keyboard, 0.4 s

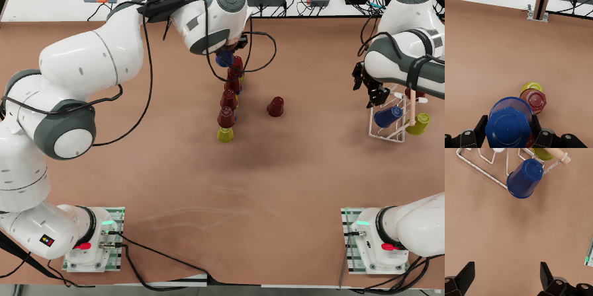R 460 804 459, 12 98 -17, 27 -20 -94, 82. L -4 789 646, -5 93 36, 99 -1 15, 58. Camera 1048, -2 94 33, 100 2 0

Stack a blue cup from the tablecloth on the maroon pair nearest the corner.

R> d113 f2 s8 i5 e17 l5 L> d7 f14 s1 x40
